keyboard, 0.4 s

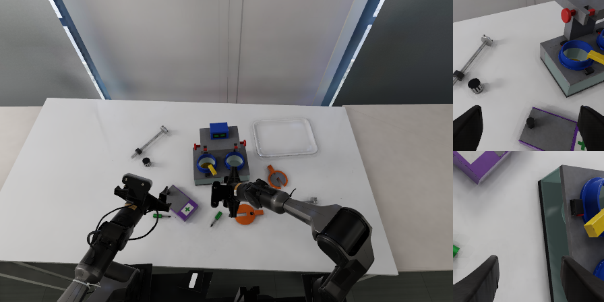R 1 871 402, -41 82 41, 2 -44 90, 52. L -217 755 363, 19 52 83, 95 11 -29, 81. Camera 960, 1 84 55, 100 -1 0

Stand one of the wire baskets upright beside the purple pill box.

R> d37 f9 w4 i1 q8 l14 x1
